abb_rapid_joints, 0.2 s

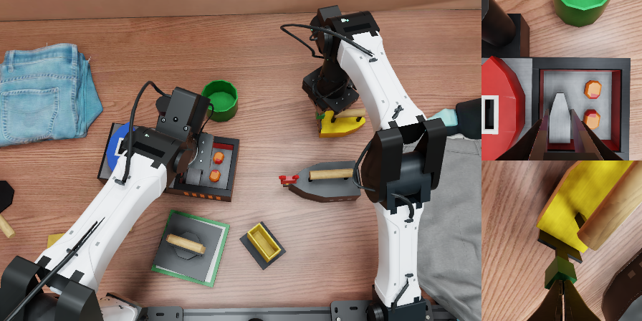R joints 11 136 126 -85 -2 65, 433 -159 92, -9 1 -100, -80 -59 7, 4. L joints -23 88 65 -44 -7 -13, 334 121 138, 41 -6 -91, -17 -99 -2, 25. Camera 25 31 893, 34 -1 -94, -3 -100 0
T_ROB_R: MoveAbsJ [10.8,136.3,125.6,-85.4,-2.1,64.7], vmax, fine, tool0;
T_ROB_R: g_MoveTo 4.1;
T_ROB_L: MoveAbsJ [-22.9,88.3,65.3,-43.7,-6.5,-12.6], vmax, fine, tool0;
T_ROB_L: g_MoveTo 24.7;

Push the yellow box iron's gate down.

T_ROB_R: MoveAbsJ [10.7,138.4,125.5,-84.9,-1.9,64.6], vmax, fine, tool0;
T_ROB_R: g_MoveTo 4.7;
T_ROB_L: MoveAbsJ [-22.5,88.4,65.0,-40.6,-6.2,-12.9], vmax, fine, tool0;
T_ROB_L: g_MoveTo 14.0;
